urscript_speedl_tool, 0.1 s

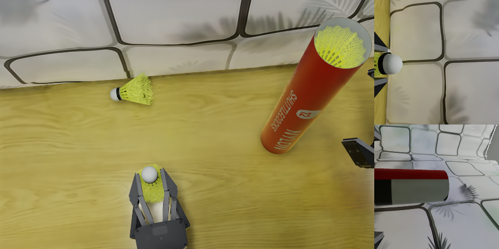R 229 567 220, -82 -43 38, 42 0 91, 106. L -60 736 142, -20 1 98, 98 3 20, 35. Camera 844, 0 95 31, 100 0 0

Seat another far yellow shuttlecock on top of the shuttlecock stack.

speedl(in_tool([0.000, 0.000, 0.000, 0.00, 0.00, 0.00]), a=5) # right
rq_move(1) # right
speedl(in_tool([-0.017, 0.003, 0.000, 0.00, 0.00, 0.00]), a=5) # left
rq_move(178) # left
